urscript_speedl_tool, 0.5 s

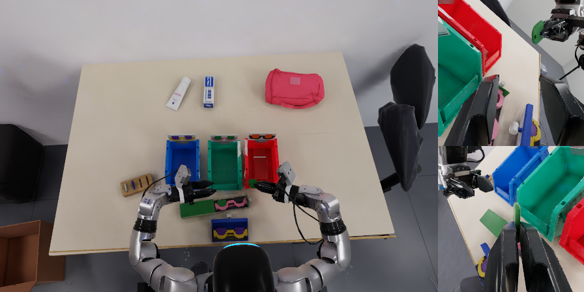R 120 871 256, -89 32 32, 46 55 70, 4. L -24 891 255, 97 12 22, 24 -60 -76, 35. Camera 1035, 0 91 41, 100 0 0

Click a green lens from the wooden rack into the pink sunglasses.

speedl(in_tool([-0.040, 0.060, -0.104, -0.59, -0.37, -0.38]), a=5) # right
rq_move(255) # right
speedl(in_tool([-0.056, -0.013, 0.045, 0.25, -0.86, 0.48]), a=5) # left
rq_move(143) # left
